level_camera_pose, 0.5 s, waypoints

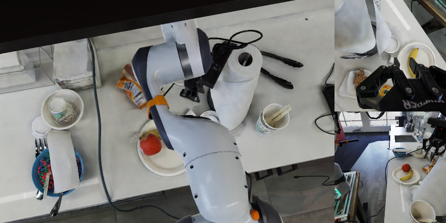R 93 975 359, 25 93 -26, -45 -13 -88, 33. Camera 1199, 0 95 30, 100 0 0
R523744340525593474455487412033

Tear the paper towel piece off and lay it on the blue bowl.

R530745350528592473456487411034
